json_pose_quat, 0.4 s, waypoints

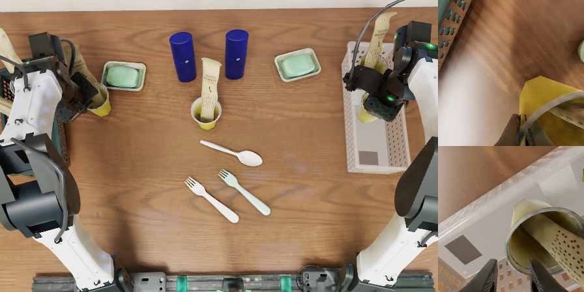R 391 -341 114, 9 -6 -99, 81 -57 10, 25. L 427 357 84, 22 5 -97, 69 -71 12, 6. Camera 41 30 900, 32 0 -95, -2 -100 0
{"right": {"position": [0.391, -0.341, 0.114], "rotation": [0.046, 0.886, 0.461, 0.024], "gripper": 0.025}, "left": {"position": [0.427, 0.357, 0.084], "rotation": [0.021, 0.918, 0.380, 0.111], "gripper": 0.006}}

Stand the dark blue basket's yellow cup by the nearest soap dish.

{"right": {"position": [0.383, -0.347, 0.094], "rotation": [0.042, 0.889, 0.455, 0.019], "gripper": 0.026}, "left": {"position": [0.420, 0.355, 0.071], "rotation": [0.018, 0.918, 0.384, 0.094], "gripper": 0.000}}
